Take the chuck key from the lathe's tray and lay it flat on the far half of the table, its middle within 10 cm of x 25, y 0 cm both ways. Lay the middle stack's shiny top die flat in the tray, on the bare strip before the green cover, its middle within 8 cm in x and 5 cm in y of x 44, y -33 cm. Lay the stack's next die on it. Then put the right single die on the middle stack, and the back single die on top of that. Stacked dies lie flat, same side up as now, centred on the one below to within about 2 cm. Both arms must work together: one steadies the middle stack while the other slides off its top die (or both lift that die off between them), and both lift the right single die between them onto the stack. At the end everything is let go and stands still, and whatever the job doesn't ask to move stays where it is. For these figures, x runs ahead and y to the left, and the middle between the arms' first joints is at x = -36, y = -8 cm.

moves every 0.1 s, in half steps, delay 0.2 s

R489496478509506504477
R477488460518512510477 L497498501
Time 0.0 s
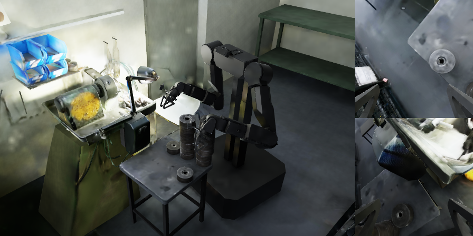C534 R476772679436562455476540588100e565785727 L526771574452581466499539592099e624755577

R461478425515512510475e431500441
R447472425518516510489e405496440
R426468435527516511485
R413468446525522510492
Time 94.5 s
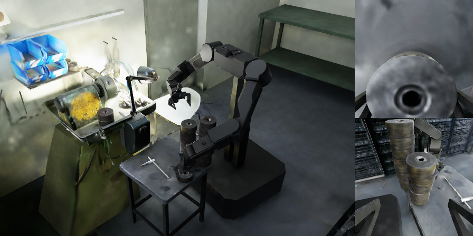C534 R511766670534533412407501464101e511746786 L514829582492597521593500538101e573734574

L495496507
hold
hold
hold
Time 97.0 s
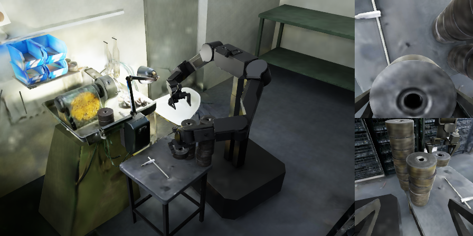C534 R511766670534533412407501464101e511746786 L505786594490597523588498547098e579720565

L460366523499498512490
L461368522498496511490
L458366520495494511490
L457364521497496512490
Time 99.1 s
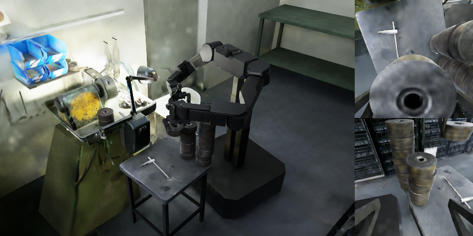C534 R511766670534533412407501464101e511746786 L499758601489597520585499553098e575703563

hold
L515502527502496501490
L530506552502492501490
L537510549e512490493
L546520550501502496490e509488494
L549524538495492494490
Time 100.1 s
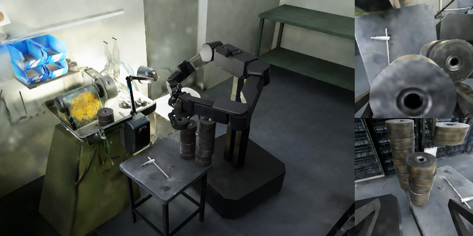C534 R511766670534533412407501464101e511746786 L506757617485597520579500561098e576701562

L551526542497502493490
L543522544497492498490
L534518535
L546528543501502496490e492508504
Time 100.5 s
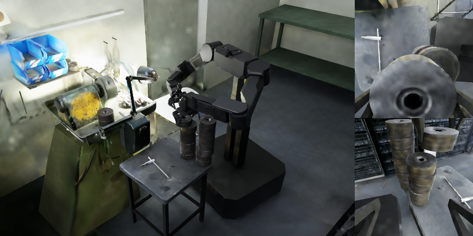C534 R511766670534533412407501464101e511746786 L512759626484597519576500565098e576701563

L543536544499496494490e487510508
L542532541499502494490
L531530533
L518540520
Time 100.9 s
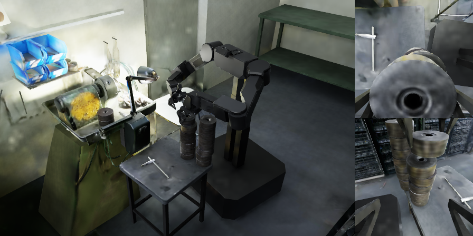C534 R511766670534533412407501464101e511746786 L518761633485597519575499566098e574701563

L515550506e491516506
L517550504500500493490e491514506
L513536499497500493490
L506528499
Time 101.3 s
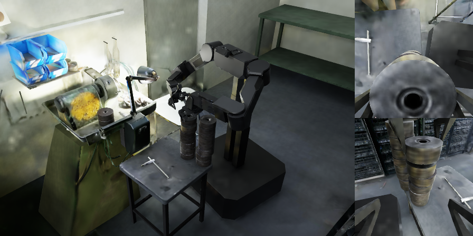C534 R511766670534533412407501464101e511746786 L520766635485597520575498566098e574702564

L504530501
L506530502
L507532500
L508534498498500496490
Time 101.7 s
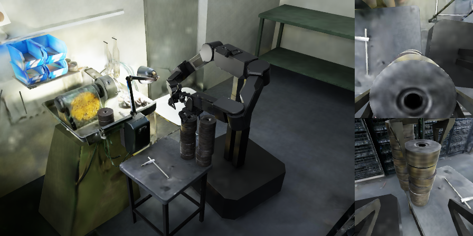C534 R511766670534533412407501464101e511746786 L519766634484597520575499566098e573702564

L505534496
L505536496498498496490
L508536496
L509534497
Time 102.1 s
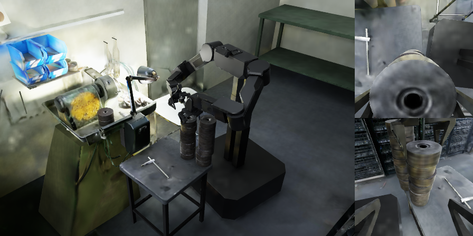C534 R511766670534533412407501464101e511746786 L518767634483597519575500566097e573703564

L513534499
L513534499
L513534499
L513534499
L513532499
L514530500
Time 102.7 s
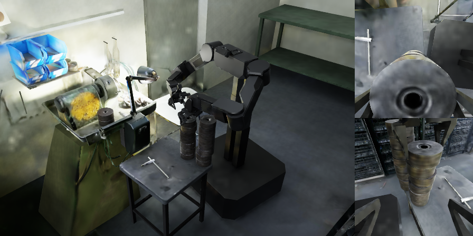C534 R511766670534533412407501464101e511746786 L517767634483597519575500566098e573703564

L515528496499500494514
L513520487
L506510492
L500500500498498492500
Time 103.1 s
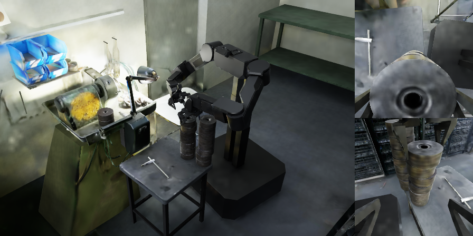C534 R511766670534533412407501464101e511746786 L517767634481596519576501566099e572703564

L504508498498498492500
L507514497499498494500
L511522491498496492500
L514522490497498493500
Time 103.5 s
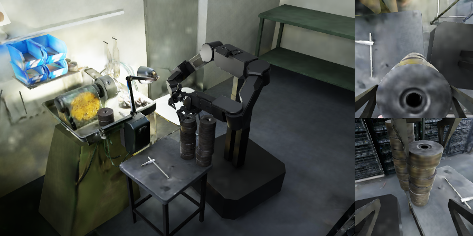C534 R511766670534533412407501464101e511746786 L516765635482596520576501565100e572702565

L514522490497498493500
L514522490498498492500
L513522492498498492500
L509516494
L506514495
L503508495
L504506498
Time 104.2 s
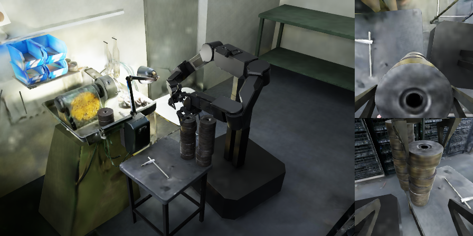C534 R511766670534533412407501464101e511746786 L516766635483597519575500566100e571702565

L502506497
L501504498
L501488498
L501472498
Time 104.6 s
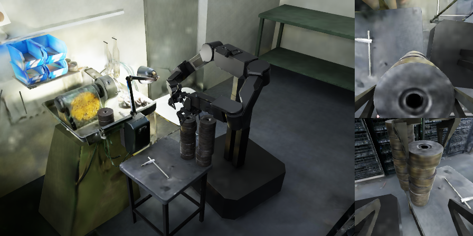C534 R511766670534533412407501464101e511746786 L516766634484597519575500566100e571702565

L497458501
L496450502
L492436497500502507500
L491428492500502507500
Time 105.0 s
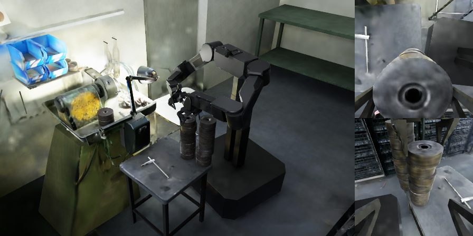C534 R511766670534533412407501464101e511746786 L517762633487597518574497567100e572699564

L485418480500502507500e516430491
L482412473501502506500e519424494
L478412465497502508500
L479420464
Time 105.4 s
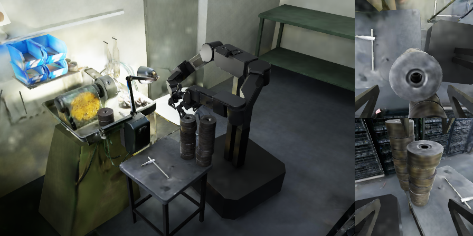C534 R511766670534533412407501464101e511746786 L516749631486597519575498566100e574691563

L486446481
L487470491500498507500e506472502
L498488503e501482503
L500490500
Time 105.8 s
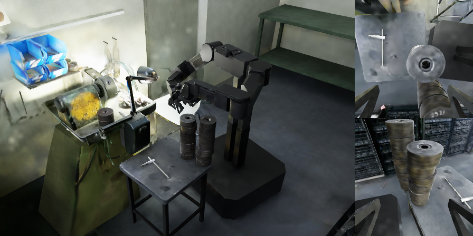C534 R511766670534533412407501464101e511746786 L513741626484597519574499567100e577684562

L501490503
L501492503
L501492503
L501494503
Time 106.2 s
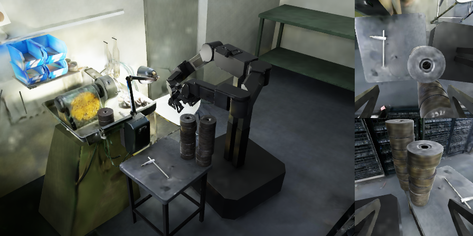C534 R511766670534533412407501464101e511746786 L513740626484597519574499567100e577682563

L502496501
hold
hold
hold
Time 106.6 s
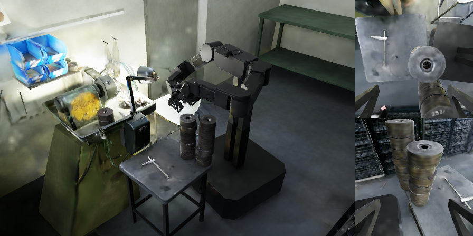C534 R511766670534533412407501464101e511746786 L513740626484597519574500567100e577682563

hold
hold
hold
hold
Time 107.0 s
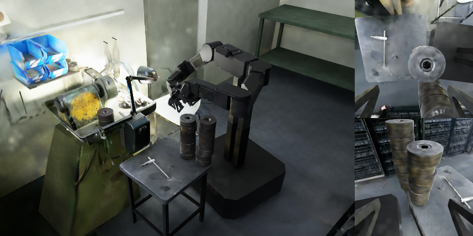C534 R511766670534533412407501464101e511746786 L513740626484597519574500567100e577682563

hold
hold
hold
hold
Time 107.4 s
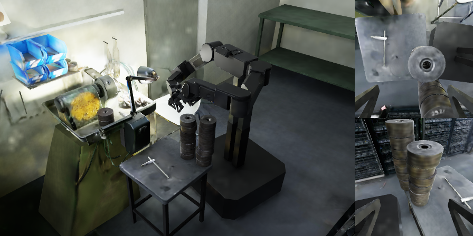C534 R511766670534533412407501464101e511746786 L513740626484597519574500567100e577682563

hold
hold
hold
hold
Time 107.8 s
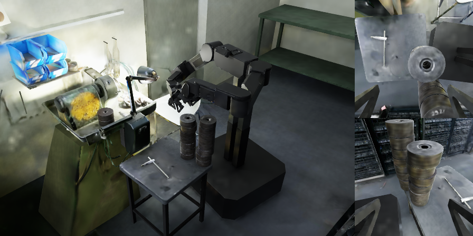C534 R511766670534533412407501464101e511746786 L513740626484597519574500567100e577682563

done
